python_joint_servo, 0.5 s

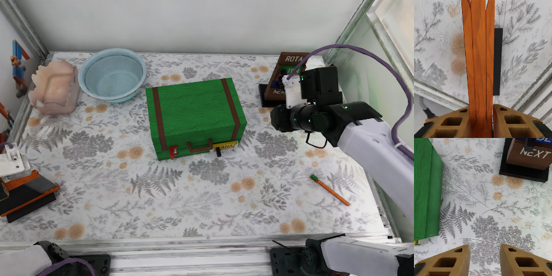R joints 10 78 60 -36 1 -1, 353 -247 167, 57 9 -82, 17 -99 1, 24. L joints 40 78 61 -72 1 100, 175 445 128, 3 -2 -100, -86 -51 -2, 14. Camera -5 1 702, 48 -7 -88, -4 -100 6
right.servo_j([0.173, 1.359, 1.044, -0.629, 0.016, -0.015])
right.gripper.move(0.024)
left.servo_j([0.701, 1.361, 1.068, -1.255, 0.024, 1.747])
left.gripper.move(0.014)

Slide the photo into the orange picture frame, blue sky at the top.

right.servo_j([0.173, 1.360, 1.044, -0.629, 0.011, -0.012])
left.servo_j([0.698, 1.360, 1.068, -1.282, 0.018, 1.742])
left.gripper.move(0.000)
